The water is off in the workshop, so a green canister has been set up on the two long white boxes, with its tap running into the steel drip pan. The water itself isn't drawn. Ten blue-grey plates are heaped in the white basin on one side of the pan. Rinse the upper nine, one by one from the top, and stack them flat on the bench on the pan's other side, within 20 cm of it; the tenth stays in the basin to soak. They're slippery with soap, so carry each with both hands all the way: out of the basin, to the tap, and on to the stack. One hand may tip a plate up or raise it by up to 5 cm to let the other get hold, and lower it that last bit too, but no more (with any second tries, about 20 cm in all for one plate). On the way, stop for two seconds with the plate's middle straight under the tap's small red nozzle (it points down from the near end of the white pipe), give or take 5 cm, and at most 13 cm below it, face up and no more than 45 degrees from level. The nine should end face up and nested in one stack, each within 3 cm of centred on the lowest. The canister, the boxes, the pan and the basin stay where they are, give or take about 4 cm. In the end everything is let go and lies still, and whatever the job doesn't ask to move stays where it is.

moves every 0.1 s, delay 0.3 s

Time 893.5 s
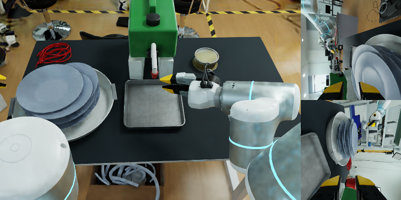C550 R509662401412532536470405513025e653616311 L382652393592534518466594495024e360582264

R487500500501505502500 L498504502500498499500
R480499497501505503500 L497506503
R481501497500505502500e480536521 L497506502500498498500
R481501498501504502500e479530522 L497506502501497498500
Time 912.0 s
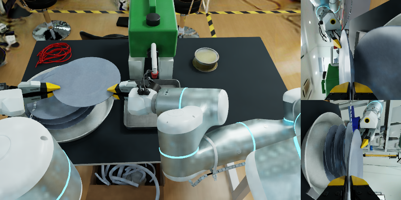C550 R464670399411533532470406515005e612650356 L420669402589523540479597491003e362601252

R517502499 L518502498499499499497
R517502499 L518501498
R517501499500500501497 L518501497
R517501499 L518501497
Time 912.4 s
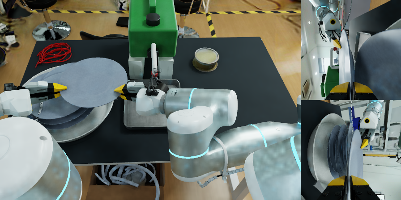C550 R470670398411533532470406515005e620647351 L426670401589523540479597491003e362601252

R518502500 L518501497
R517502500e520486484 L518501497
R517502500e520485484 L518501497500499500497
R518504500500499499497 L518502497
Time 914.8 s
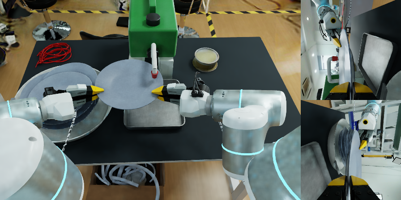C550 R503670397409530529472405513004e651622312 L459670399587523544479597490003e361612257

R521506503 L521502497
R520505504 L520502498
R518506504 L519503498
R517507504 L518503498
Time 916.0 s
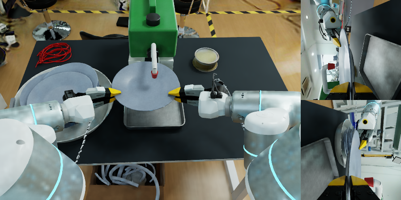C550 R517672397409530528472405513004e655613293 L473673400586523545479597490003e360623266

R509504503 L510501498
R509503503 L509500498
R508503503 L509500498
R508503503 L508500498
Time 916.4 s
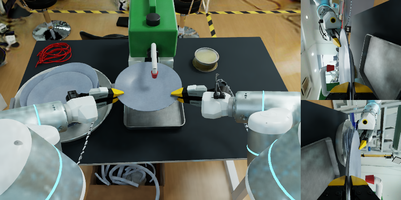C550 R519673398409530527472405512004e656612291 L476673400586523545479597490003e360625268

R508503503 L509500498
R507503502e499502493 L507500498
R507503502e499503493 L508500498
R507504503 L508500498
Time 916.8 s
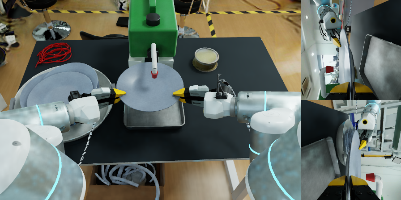C550 R521673398409530527473405512004e656611289 L477674400586523545479597490003e360626269

R508503503 L508501498
R508503503 L508501498
R508503502 L509501498
R507503502 L508500498
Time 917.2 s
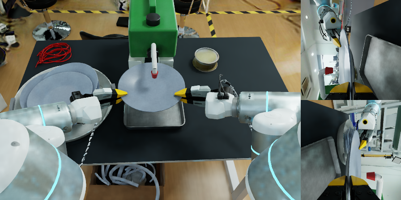C550 R522674398409530527472405512004e656612287 L479674400586523545479597490003e361627270

R505503502 L506500498
R504502502 L505500498e502505499
R504502502 L504500498e502505498
R503502502 L504500498
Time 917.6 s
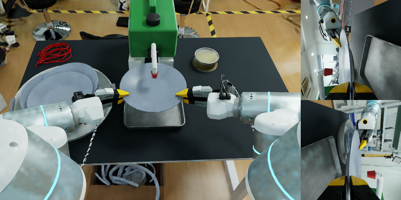C550 R524674398409530527472405512004e656611286 L480675400586523545479597490003e361629271

R502501502 L503499499
R502501502 L503499499
R502501502 L503499499
R502501502 L503499499
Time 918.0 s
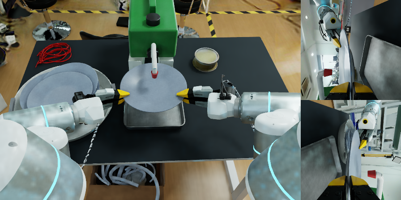C550 R524674398409530528472405513004e656611286 L481675400586523545479597490003e361629271

R502501502 L503499499
R502501502 L503499498
R502501501 L502499498
L502499499
L502499499
L502499499
L502499499
L502499499
L501499499
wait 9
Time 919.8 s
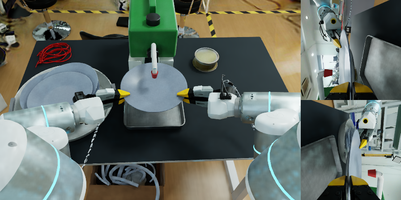C550 R525674398409530528472405513004e656611286 L481675400586523545479597490003e361630271

hold
hold
hold
hold
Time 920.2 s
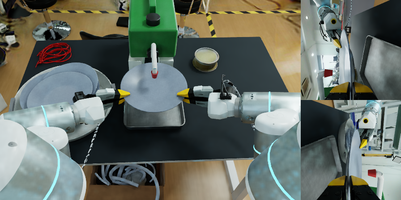C550 R525675398409530528472405513004e656611286 L481675399586523545479597490003e361630271

hold
hold
hold
hold
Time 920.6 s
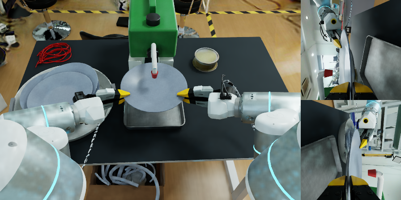C550 R525675398409530528472405513004e656611286 L481675399586523545480597490003e361630271

hold
hold
hold
hold
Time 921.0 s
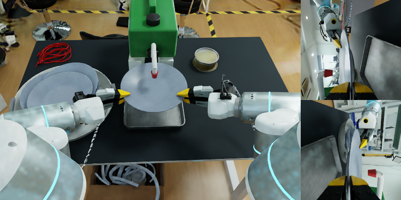C550 R525675398409530528472405513004e656611286 L481675399586523545480597490003e361630271

hold
hold
hold
R505502499 L506502499
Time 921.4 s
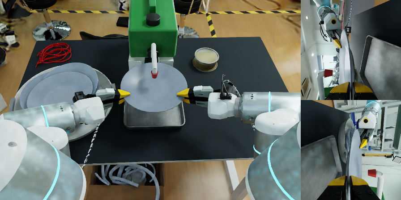C550 R525675398409530528472405513004e656611286 L481675399586523545480597490003e361630271

R511504498 L512504498
R515505498 L516506497
R515506498 L516506498
R515506498 L516506498
R515506498 L516507498500500500497
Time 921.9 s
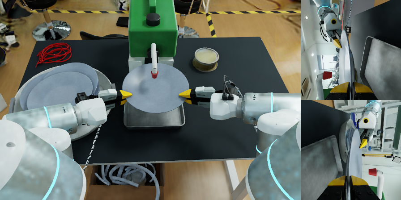C550 R527675398409530528472405512004e656610284 L483675399586523545479597490003e362632272

R515505498 L516507498
R515505498 L516507498
R510504498 L511505498
R510504498500499500497 L511506498
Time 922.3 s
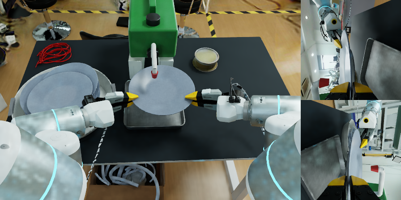C550 R533677397409530528472405512004e655607279 L489677398586523545480597490003e363637276

R511504498 L512507499499499500497
R514505498 L515508499
R514505497 L515508498
R513505497 L515508498500499501497
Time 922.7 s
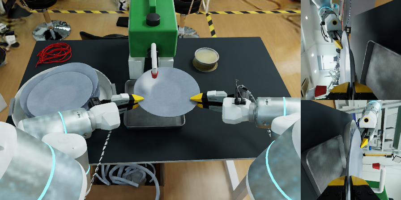C550 R538679397409530527472405512005e655605276 L494678397586522545480597490004e364641279

R513505497 L514508498
R513505497500499501497 L515508498
R513505497 L514508499
R513505498 L514508499
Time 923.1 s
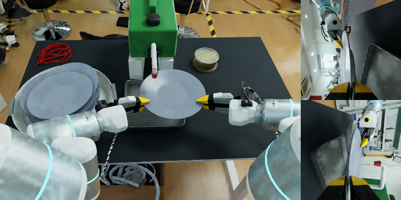C550 R543681396409530527472405512005e655603273 L500680396586523546480597489004e367647284

R513504498 L514508499500499501497
R513504497500499501497 L515508499
R514505497 L515509498
R513505497 L514509499499500501497
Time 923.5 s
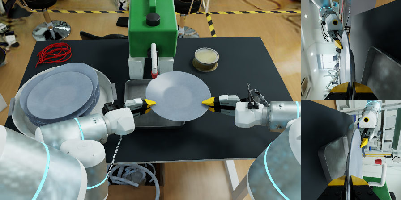C550 R549683395408530526473405512004e654601270 L505682395586523546480597489004e369652288

R513505498 L514509499
R513505498500499501497 L515508499500499502497
R513505497 L514508498
R513505497 L515508498
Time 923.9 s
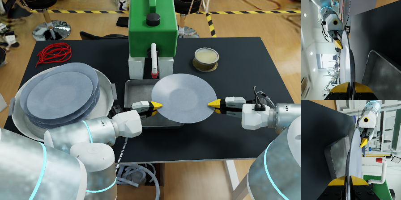C550 R554685395408529526473404512004e654600269 L511684394585523547480597488004e373657293

R513505497 L514509499
R513505497500499501497 L514509499
R513505497 L514509499500499501497
R513505498 L514509499
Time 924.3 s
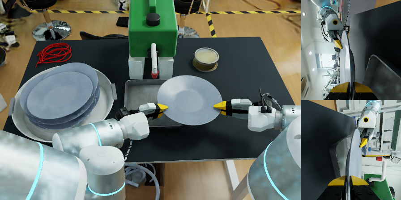C550 R560687394407528525474404511004e654599267 L516686393585524548479597488004e377662299

R513505497 L515509498499499502497e513510519
R513505497 L514508499e513509520
R513505497500499501498 L515507499
R513505497 L514507499
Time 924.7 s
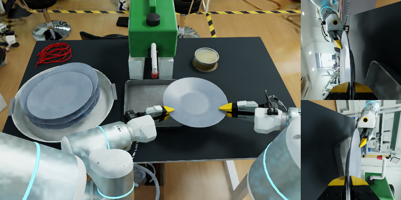C550 R565689394407527524475404511004e654598267 L522688392584525548479597487003e382667303

R513506497499499500498 L514508499499499501497
R513505497e501493504 L514508499
R513505497498500500498 L515508499
R513506497 L514508500499500501497e513506517
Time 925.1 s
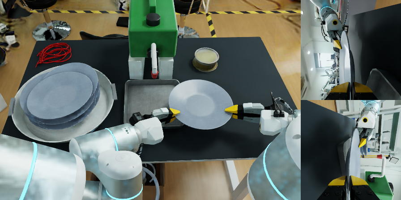C550 R570690393406526524476404511003e653598266 L527690391584525548479597486003e386670308

R512506497498499501498 L513508499e513505518
R512506497 L514508500500500502497
R513506497498499500498 L514509500
R508504498 L509507501
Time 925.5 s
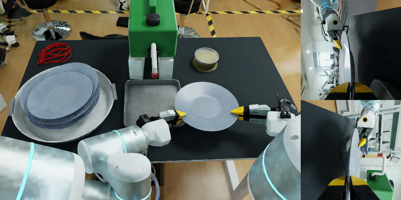C550 R577692392406527523476404512003e654596267 L533692389584526548479596483003e392674313

R507505498 L508507501499499501497
R509506497 L510508501
R512506497498500500498 L513508501499499501497
R512506497 L513509501
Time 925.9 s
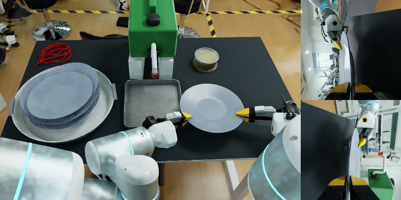C550 R582694391406527522476404514003e654595268 L538693389584527548479596483003e397676318

R512506497498499500498 L513508501499499501497
R511507497 L512509501
R510506498498500500498 L511508502499500501497
R509505498 L510508502
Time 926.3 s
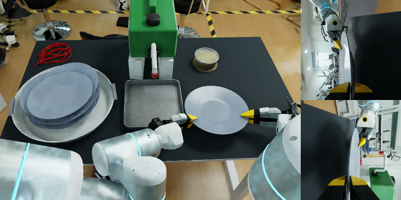C550 R587696391406527522476404515003e654594269 L544695388583528548479596481003e402679321

R507504498 L508506502
R506505499 L507507503499499501497
R505505500499499500498 L506508504
R504505501 L505507505
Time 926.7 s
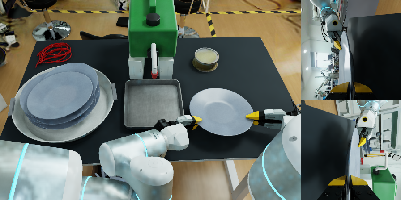C550 R592698390406528521476405517003e654594270 L548697387584528547479596479003e407681323

R503505501 L504507505
R503505500 L503507505
R502505500 L503507505
R502505500499500500498 L502507504
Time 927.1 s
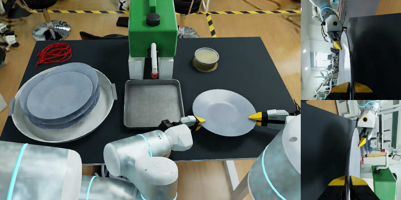C550 R595699391406528521475405518003e654594271 L551699388584529546479595478003e410683324

R501504500 L502507504
R501504499 L502506504
R501504499 L501506504
R500504499 L501506504
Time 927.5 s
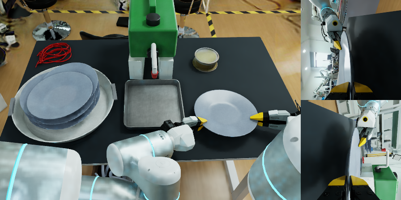C550 R597700391406529521475405518003e655595272 L553700388584529546479595478003e412684324

R500504499 L501506504
R500503499 L500506504
R499503499 L500506504
R499504500 L500506505
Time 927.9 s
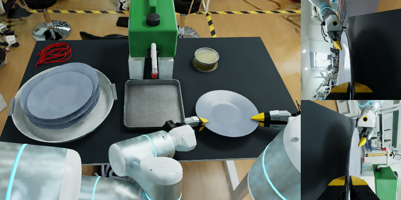C550 R598701391407529521475405518003e655595273 L555701388584529546479595478003e414684324

R499504501 L500507505499499502497
R499504501 L500507505
R499503501499499501498 L500505506e504502499
R499503501 L500505506e503503496
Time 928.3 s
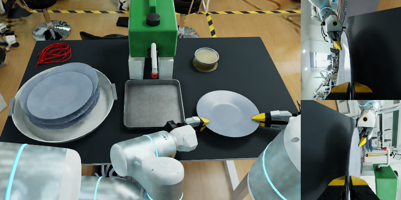C550 R599702392407529521475405518003e655596273 L556702389584529546479595478003e415685324

R497502500 L498504505
R496501499 L497504504
R496501499 L497504504
R496501499 L497503505
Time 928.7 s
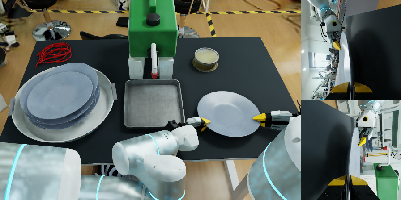C550 R601703392406529521475405519003e655597275 L557703389584530546478595477003e416685324

R496501499 L497503504
R496500499 L497502504
R496500498 L497502504
R497500498 L497502503
R497500499 L497502503
R497500499 L498502503
R497500499 L498502503
R497500499 L497502503
R497500499 L497502503
R497500499 L498502503
R498500499 L498502503
R498500499 L498502503
R498500499 L498502503
R498500499 L498502503
R498499499 L498501503
L498501502
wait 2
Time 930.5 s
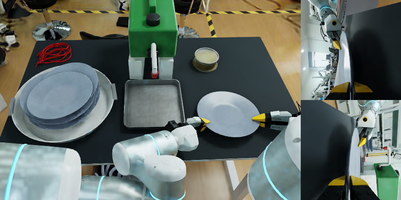C550 R600704392406528521475405519003e655597275 L557703390583530546478595477003e416686324

hold
hold
R500502500498499492522 L500502500496501507521
R500504499496498484522 L501504500492501514521
R502501502496497481516 L509489500494505516514
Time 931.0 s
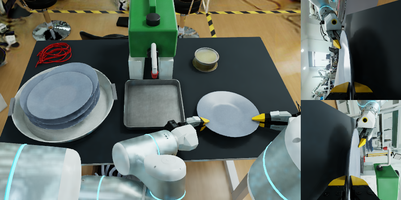C550 R600704392406528520475405519003e655596275 L556703390583530547478595477003e417685326

R500501502496497481500 L509490499494506516500
R499502500495497481500 L506491498493506517500
R499501499495497481500 L504492498493505517500
R503500498496497481500 L498491498493505516500
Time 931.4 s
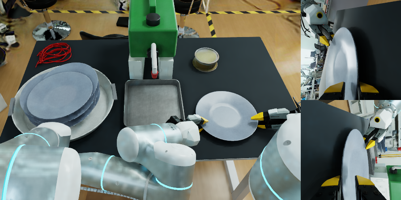C550 R600706392414549516455414523024e655586277 L555708390575551542462585464021e425676347

R506500496495496481500 L492490497493504516500
R510498496497498489500 L489488498498502509500
R513496497500499496500 L491486499
R517497496 L486496492
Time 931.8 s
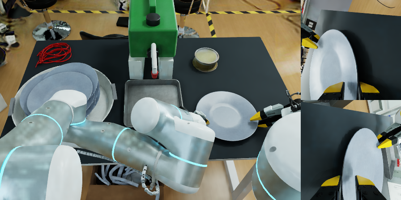C550 R601707391430571509433431527024e653572283 L554708388562573529441567455022e436662365

R521496497 L486496491
R522495499 L487494492
R521495498 L486495492500500499500
R516497499 L491496494e490500497
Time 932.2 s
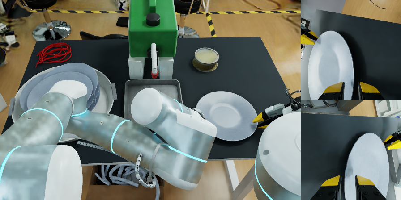C550 R604706388435575505428436526024e651565284 L549705387559576528437564456023e437657369

R513497500500501500500 L495498494500501498500
R509496500501501501500 L496498496501500497500
R505492502502502504500 L491498495502500495500
R499489501503503508500 L489496493503500493500
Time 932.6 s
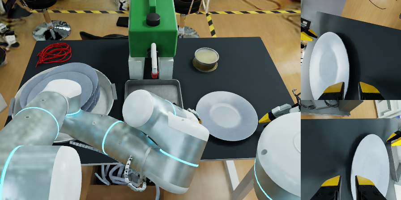C550 R608704387435575505428436527024e650564282 L545702385559575529438566456023e432656369

R496489502503503509500 L485497491503499493500
R496489502503503509500e501509488 L486497491502499492500
R500492503503502505500 L490502491500500495500
R499493503502502505500 L489502493501499495500
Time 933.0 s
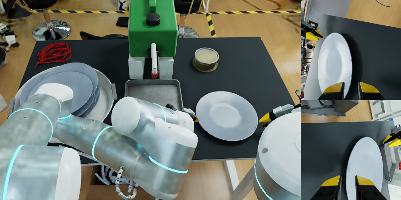C550 R606701386429570507434430526024e650566279 L542699385565568534444573461023e425657365

R494492502503502508500 L489496496503499493500
R492492502503502510500 L484501493503499493500
R494492502503503509500 L483501494503498492500
R500494503502503505500 L487504494500498495500
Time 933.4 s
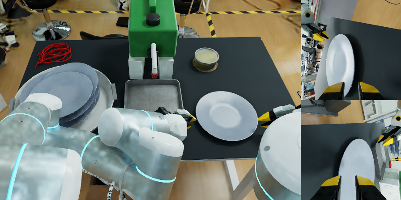C550 R603698385422562510442423525024e651568275 L539696384571559537452580465023e415661358

R499495503502502505500 L486507495499498496500
R493495503503502507500 L488498498502499494500
R491495503503502508500 L482501497502499494500
R493495501502503508500 L480503497502498494500
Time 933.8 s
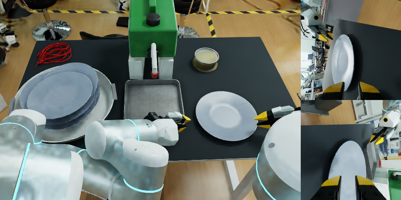C550 R599696385416553513451416524024e651574272 L535694383576550541460586469023e404665345

R495495502502502507500 L481504498501498495500
R493496502502502504500 L481505499499498497500
R492497503 L481502500
R490496503 L483497500
